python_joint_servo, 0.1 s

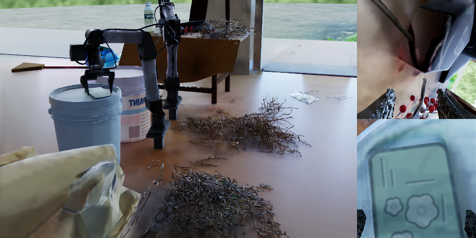R joints -148 96 101 -93 -32 -86, -203 -458 340, 25 -47 -84, -89 -47 0, 94. L joints 105 82 103 -61 25 -82, -29 595 472, 22 78 -59, -3 61 80, 41. Camera 388 -2210 820, -14 94 -32, 99 14 -1
right.servo_j([-2.587, 1.673, 1.764, -1.616, -0.556, -1.494])
right.gripper.move(0.094)
left.servo_j([1.834, 1.430, 1.790, -1.056, 0.429, -1.432])
left.gripper.move(0.041)

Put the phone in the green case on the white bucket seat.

right.servo_j([-2.587, 1.671, 1.730, -1.582, -0.548, -1.474])
left.servo_j([1.809, 1.425, 1.752, -0.980, 0.383, -1.443])
left.gripper.move(0.040)
